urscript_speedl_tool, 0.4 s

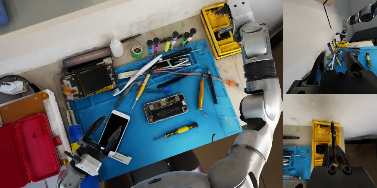R 265 793 344, -1 82 57, 94 -20 29, 5. L -73 703 49, 60 -15 78, 77 35 -53, 41. Camera 867, 0 99 17, 100 0 0

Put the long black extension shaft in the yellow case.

speedl(in_tool([-0.004, -0.004, 0.019, 0.00, 0.00, 0.00]), a=5) # right
rq_move(255) # right
speedl(in_tool([0.000, 0.000, 0.000, 0.00, 0.00, 0.00]), a=5) # left
rq_move(131) # left
